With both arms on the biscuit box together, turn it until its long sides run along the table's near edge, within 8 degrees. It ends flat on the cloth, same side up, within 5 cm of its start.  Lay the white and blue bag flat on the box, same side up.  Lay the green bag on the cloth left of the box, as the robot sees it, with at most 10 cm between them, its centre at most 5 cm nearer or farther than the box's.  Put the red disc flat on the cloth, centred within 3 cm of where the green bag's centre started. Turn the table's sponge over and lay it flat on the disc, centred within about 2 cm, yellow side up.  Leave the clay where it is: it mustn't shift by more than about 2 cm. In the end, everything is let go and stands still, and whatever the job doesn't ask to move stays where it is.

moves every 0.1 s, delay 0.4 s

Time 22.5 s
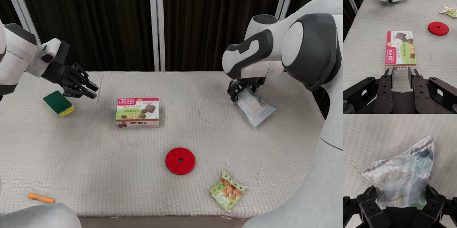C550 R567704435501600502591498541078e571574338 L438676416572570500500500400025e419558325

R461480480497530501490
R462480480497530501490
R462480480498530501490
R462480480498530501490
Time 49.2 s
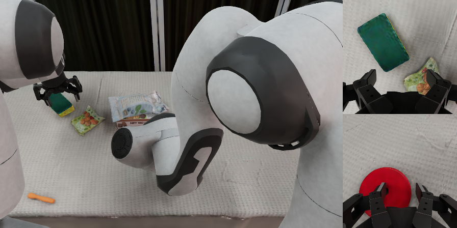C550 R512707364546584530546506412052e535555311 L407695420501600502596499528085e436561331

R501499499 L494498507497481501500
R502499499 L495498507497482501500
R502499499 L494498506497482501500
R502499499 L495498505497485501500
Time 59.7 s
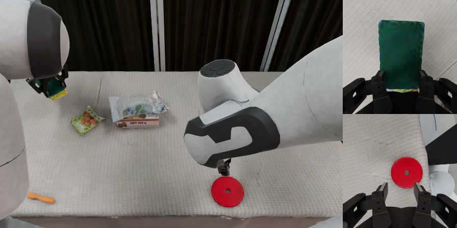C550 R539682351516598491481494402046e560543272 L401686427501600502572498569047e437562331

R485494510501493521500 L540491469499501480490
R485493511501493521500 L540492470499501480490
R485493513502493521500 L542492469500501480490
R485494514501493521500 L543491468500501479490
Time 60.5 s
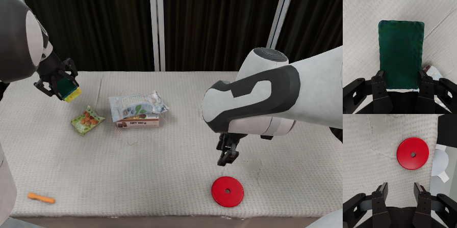C550 R535679357480597490494489401046e566544274 L419677415529596500568480570047e434553319

R486496511499492520500 L541490470501500479490
R485496512500492521500 L542490469501500479490
R485496511500493520500 L540489471501501480490
R486496512501493520539 L541489471501500479490
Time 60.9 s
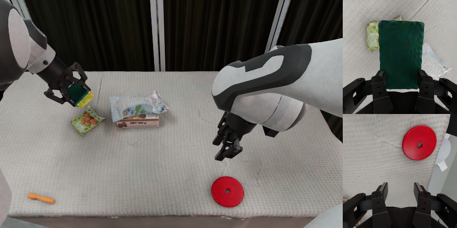C550 R533678360463592489502489401046e568544278 L431675407547588499563467570047e432551315

R485496512502492521539 L542488471501500479490
R486496512502493520534 L539489472501500480490
R486496514506494519525 L539489471501500479490
R485497515510495518516 L540488471502500479490
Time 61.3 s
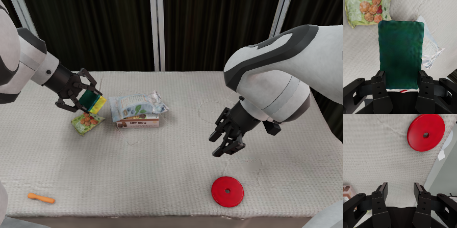C550 R530677363448584485509489401048e566544284 L443674400563578499556456571047e431549311

R485496514512495517507 L538488473502499480490
R485495512513496517500 L539488473502499479490
R485494512514496517500 L540487473501499478490
R486494512514497517500 L537488475501499479490
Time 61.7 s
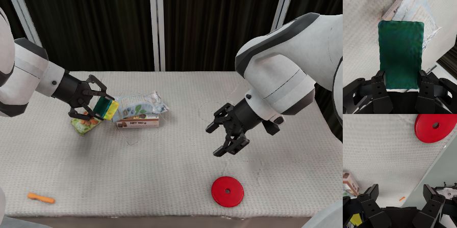C550 R528676365435574484516492402081e562545290 L455672392576565499547447571047e431549309

R486494512515497517500 L538489475501499480490
R487494512516497517500 L538490475502499479490
R488495511515498516500 L536491477502499480490
R489495511516498517500 L537492477501498479490
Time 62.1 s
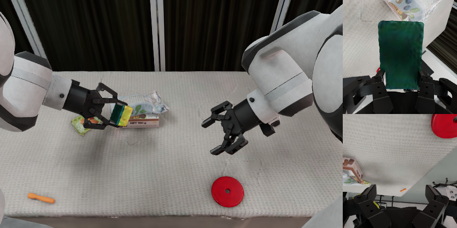C550 R525675367426566488520505402084e560546295 L467669384587548498535439571047e431548309

R489495511516498517500 L537493477501498479490
R489495512516498517500 L535495479501498480490
R489496512516498516500 L533496480501498481490
R489496512515499515500 L530496483501498483490
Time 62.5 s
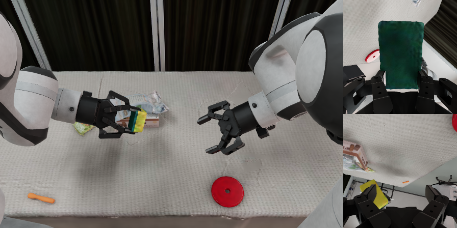C550 R521674369417556493521520404084e557547299 L479666376595531498523433570047e432549309

R490497511514499514500 L526497486501498484490
R491497511513499512500 L520498491501498487490
R489496512515499515500 L512499496501498491490
R486495513518499518500 L505500501501497494490
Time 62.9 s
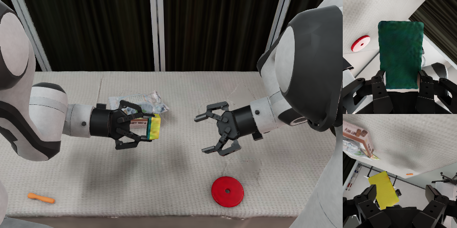C550 R519673370410543497519534408084e554549305 L490664369599513498511430570047e434550313

R489497512515500514500 L502500503501497496490
R490499512516500514500 L501499504501497497490
R489498512516499514500 L501499504501498497490
R489496513516499515500 L501499503501498497490
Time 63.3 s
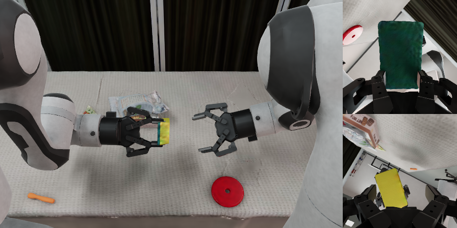C550 R516673370405532498516545412084e552552311 L496663365600503498504429570047e435552317

R489497513516500515500 L500500503501498498490
R490497513517500515500 L500501502
R490497513517500515500
R493498512513501512500
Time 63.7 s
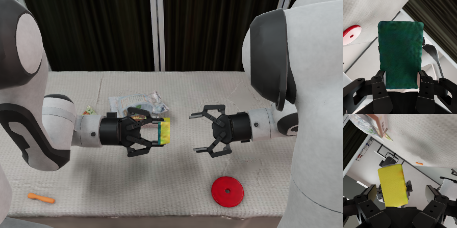C550 R513672371402519499512556418084e549556319 L496663365600502499502429570047e435552318

R495498512510502508500
R497497511508502505500
R498495511507503503500
R498494511506503503500
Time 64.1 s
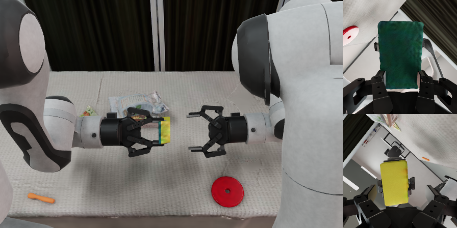C550 R511672371400506498505566425084e548562326 L496663366600500500500428570047e436553319

R498493510506503503500
R498495507504502502500
R499498504503501501500
R500500502
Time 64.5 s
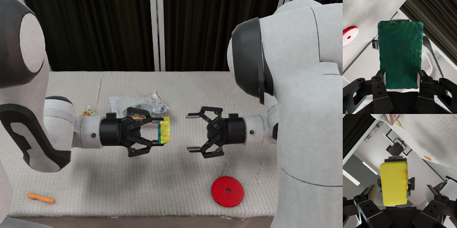C550 R510673372400502498503568427084e548565329 L496663366600500501499428570047e436553319

hold
hold
hold
hold
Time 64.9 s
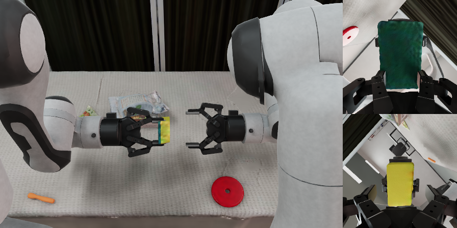C550 R510671374400500500501572430084e548565329 L496663366600500501500428570047e436553319

hold
hold
R490501502499500500500
R480502504
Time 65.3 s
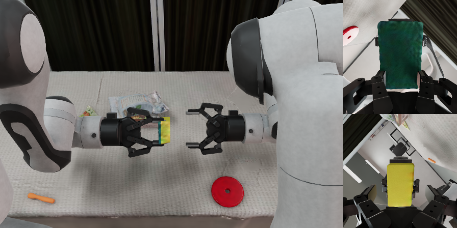C550 R510671374400500500500572430084e547565329 L496663366600500501500428570047e436553319

R473503504498500500500
R469505504497499499500
R472506503496499498500
R477507503496500497500
R481506503496500497500
R483505503497501497500
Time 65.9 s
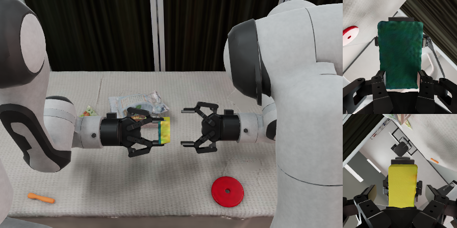C550 R505671375400498500498572431084e546565329 L496663366600500501500428570047e436553319

R488505503497501496500
R489505502497500496500
R489504501497500496500
R488503502497500496500
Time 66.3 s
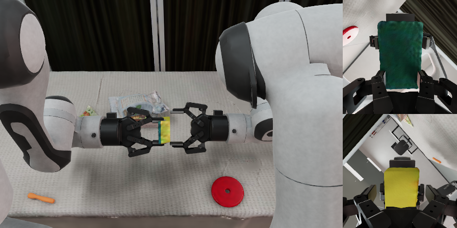C550 R498671375400497499498572431084e543566329 L496663366600500501500428569047e436553319

R490503502497501496500
R493502502497501496500
R496502502496501496500
R498501501496501497460
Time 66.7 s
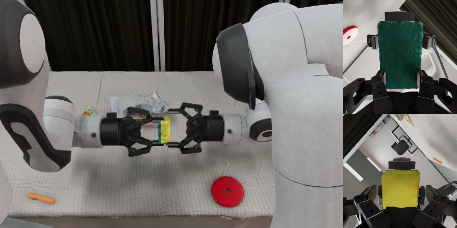C550 R495672375400497499498572431084e542566329 L496663366600500501500428569047e436553318

R498501501497501497460
R500501501497500497460
R502500501497500497460
R504498500498500498460
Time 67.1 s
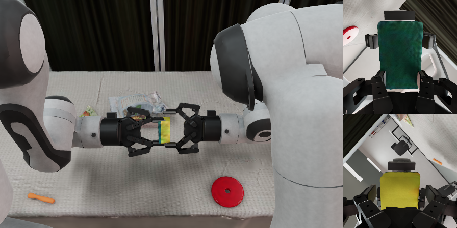C550 R494672375400497499498572431082e542566329 L496663366600500501500428569047e436553318

R505498499499500498460
R505499499499500498460
R505499499499500498460
R505499499499500499460
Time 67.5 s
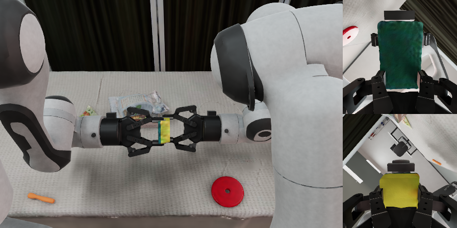C550 R494673376400499500499571429049e542566329 L496663366600500501500428570047e436553318

R505499499
R505499498
R505499498
R505499499
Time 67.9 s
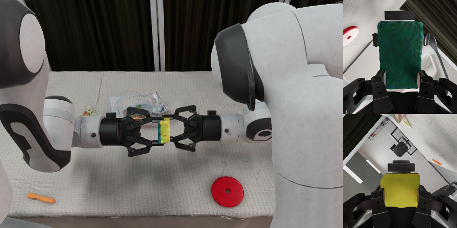C550 R494673376400499500499571429047e542565329 L496663366600500501500428570047e436553318

R504499499
R503499499
R503499499
R502500500 L498501500
L498502500
L498502500
L498502500
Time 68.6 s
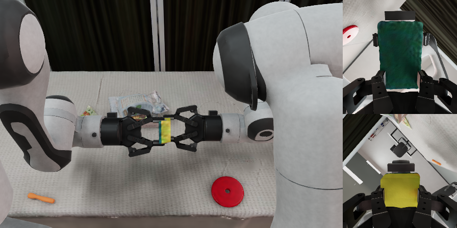C550 R495672376400499500499571429047e543565328 L497663366600500500500428570047e436553318

L498502500500500500538
L497502500500500500538
L497502500500500500538
L497502501500500500530
R497499498 L497502501500500500521
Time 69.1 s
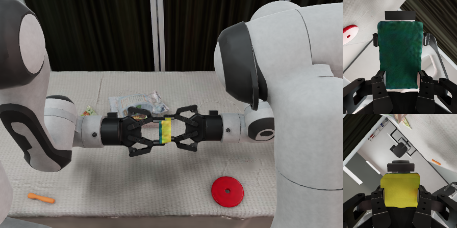C550 R495672376400500500500571429047e543565328 L497663366600500500500429570047e436553318

R495499498 L497502500500500500513
R494499498 L498502500
R494499498 L499502500
R495499498
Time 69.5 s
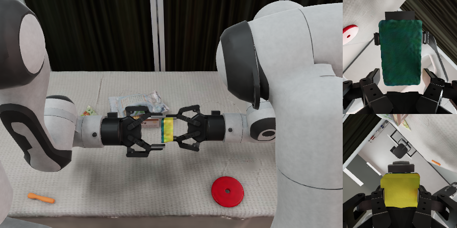C550 R496673376400500501499569428047e544565328 L497663366600500500500429570077e436553318

R497499499
hold
hold
hold
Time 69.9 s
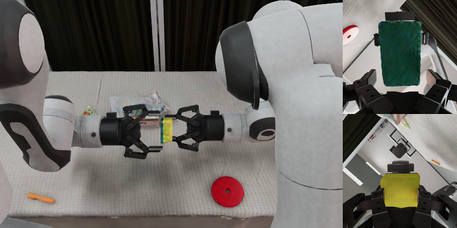C550 R496673376400500500500569428047e543565328 L496663366600500500500429570085e436553318

hold
hold
hold
R509500500 L490499501
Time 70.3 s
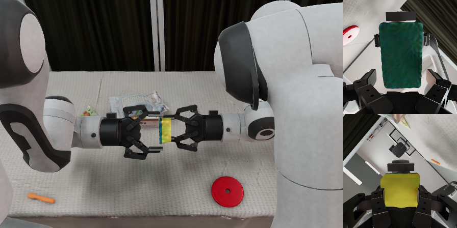C550 R495672376400500499501570428047e543565328 L496663366600500500500429570085e436553319

R517500500 L479499501
R524501498500500498490 L468499502
R529503496499500496490 L462498502
R530505492499499489490 L461498502
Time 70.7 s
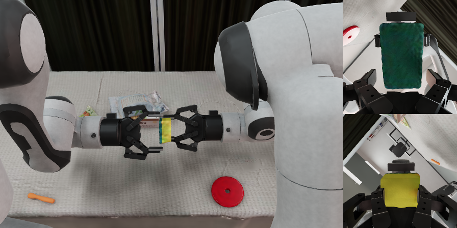C550 R495672376400500499500570429047e543565328 L496663366600500500500429570085e435553319

R528507488498499482490 L462498502
R526508485498499476490 L464498501
R524506483497499472490 L464498501
R522503481496500471490 L476498501
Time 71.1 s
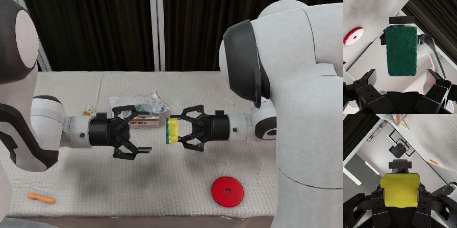C550 R501673376400502499502570429047e545564328 L487664366600501500501428570085e433553319

R522502480496501471490 L487498501
R522502479496501472490 L497498501
R523503478496501473490 L501498500
R524504478496502473490 L502498500
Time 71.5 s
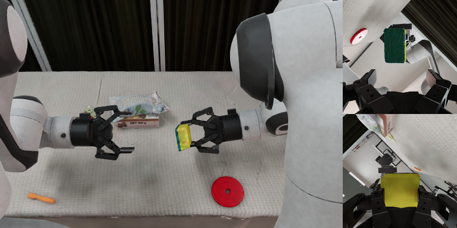C550 R509677373403524497519568430047e548558321 L476663366600501500501429570085e429554320

R524505479496502473490
R524505479497503472490
R524504480497503472490
R523504480498503473490
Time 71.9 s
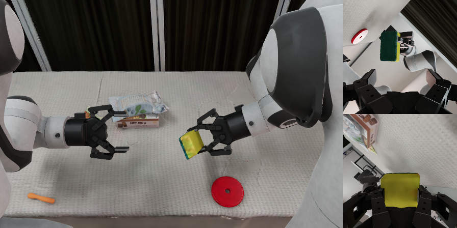C550 R517680368414550494540559430047e553550306 L473663366600501501500429570085e428554320

R523504481498502473490
R523505482499502473490
R524506482499503473490
R525506483500503473490
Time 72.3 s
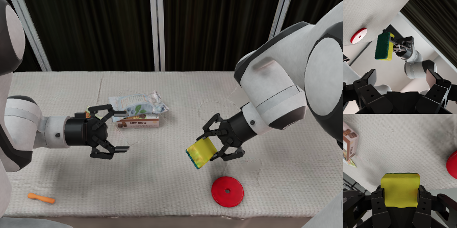C550 R525683363432572491556544429047e559545294 L474663366600500500500429570085e428554321

R526506483500503473490
R525506484501504473490
R525507486501504473490
R522508488502503473490
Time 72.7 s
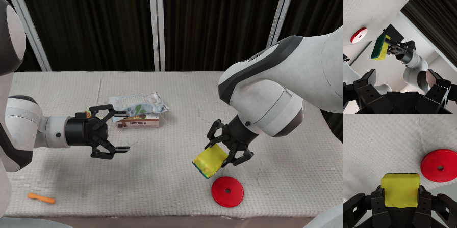C550 R532685358455588488567525430047e563544285 L474663366600500500500429570085e428554321

R520509489502503473490
R517516491503503480490
R514522493503504487490
R510519496503504494490
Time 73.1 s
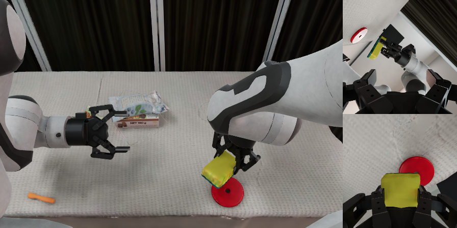C550 R540688353482597485573504432047e563543280 L474663366600500500500429570085e428554321

R507523499502504497490
R504524502502504498490
R502524504502503498490
R501520503502503499490
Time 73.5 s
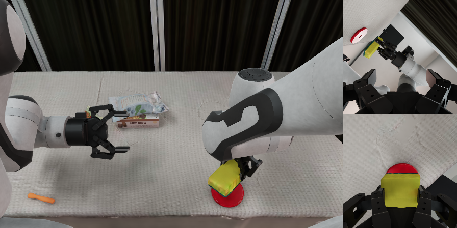C550 R545691349501599486573490432047e560543280 L474663366600500500500429570085e428554321

R500518504502503499490
R499516504502503499490
R498514505503503500490
R497514505502503500490
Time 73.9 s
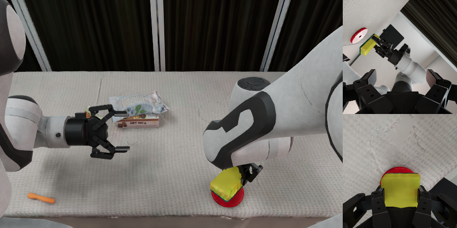C550 R546696348502599486572489432047e558544285 L474663366600500500500429570085e428554321

R497514505502503500490
R496514505502503500490
R496512505502503501490
R496509506502503501490
